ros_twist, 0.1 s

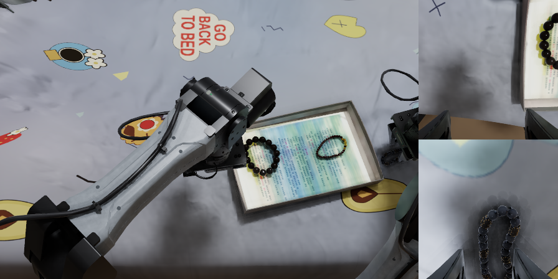R 359 -419 55, 1 0 -100, -96 -28 -1, 39. L 281 -3 180, 15 5 -99, 17 -98 -2, 60. Camera -1 2 873, 43 -1 -91, 0 -100 0

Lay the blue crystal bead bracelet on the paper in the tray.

right_twist: {linear: {x: -0.003, y: -0.004, z: -0.006}, angular: {x: 0.00, y: 0.00, z: 0.00}}
right_gripper: {position: 0.039}
left_twist: {linear: {x: 0.000, y: 0.000, z: 0.000}, angular: {x: 0.00, y: 0.00, z: 0.00}}
left_gripper: {position: 0.060}
